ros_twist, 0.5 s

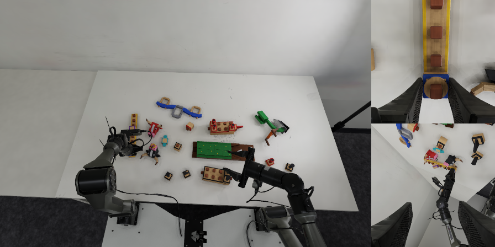R 169 -113 259, 45 77 -44, -85 23 -47, 60. L 271 334 30, 14 2 -99, 10 -99 -1, 30. Camera -81 34 996, 48 3 -88, 4 -100 -1

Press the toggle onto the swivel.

right_twist: {linear: {x: 0.000, y: 0.000, z: 0.000}, angular: {x: 0.00, y: 0.00, z: 0.00}}
right_gripper: {position: 0.060}
left_twist: {linear: {x: 0.008, y: 0.001, z: 0.006}, angular: {x: 0.00, y: -0.03, z: 0.00}}
left_gripper: {position: 0.059}
